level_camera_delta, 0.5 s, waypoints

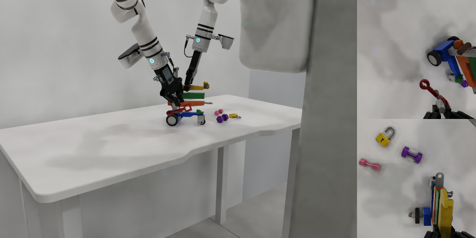R 32 184 1142, -28 96 5, -22 -2 -98, 18. L 2 207 1009, 42 86 27, 57 -49 66, 12. Camera 318, 0 26 97, 100 0 0

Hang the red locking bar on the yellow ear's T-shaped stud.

R500500500500500500482 L565472524557482473488
